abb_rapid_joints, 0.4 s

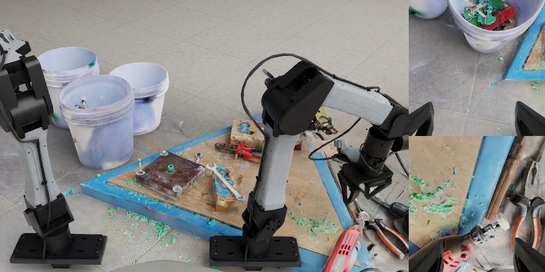R joints -71 95 68 -68 -4 -94, 100 -482 90, 4 9 -100, 39 -92 -6, 61. L joints 44 87 102 -92 32 65, 261 359 292, 50 -24 -83, -42 -91 1, 73. Camera -747 -125 835, 83 1 -56, 2 -100 0
T_ROB_R: MoveAbsJ [-70.8,94.5,68.5,-67.8,-4.0,-93.7], vmax, fine, tool0;
T_ROB_R: g_MoveTo 61.3;
T_ROB_L: MoveAbsJ [44.3,87.4,101.7,-91.8,31.6,65.4], vmax, fine, tool0;
T_ROB_L: g_MoveTo 73.3;

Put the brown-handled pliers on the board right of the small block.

T_ROB_R: MoveAbsJ [-81.3,106.7,79.1,-65.8,-9.8,-107.1], vmax, fine, tool0;
T_ROB_R: g_MoveTo 67.6;
T_ROB_L: g_MoveTo 74.1;
